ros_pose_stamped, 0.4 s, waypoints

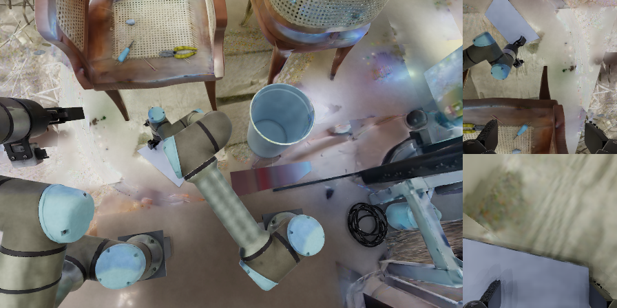R 540 226 11, -9 13 -99, 56 -81 -16, 88. L 376 330 762, 46 2 -89, -1 100 2, 88. Camera 72 -2 1332, 26 -11 -96, -15 -99 7
right_pose: {position: {x: 0.5402, y: 0.2262, z: 0.0111}, orientation: {x: -0.952, y: -0.295, z: 0.022, w: 0.075}}
right_gripper: {position: 0.0876}
left_pose: {position: {x: 0.3759, y: 0.3302, z: 0.7621}, orientation: {x: -0.004, y: 0.971, z: 0.009, w: 0.237}}
left_gripper: {position: 0.0876}

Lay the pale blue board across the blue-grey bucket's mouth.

right_pose: {position: {x: 0.5271, y: 0.2470, z: 0.0111}, orientation: {x: -0.940, y: -0.332, z: 0.025, w: 0.076}}
left_pose: {position: {x: 0.3760, y: 0.3302, z: 0.7621}, orientation: {x: -0.004, y: 0.971, z: 0.009, w: 0.237}}
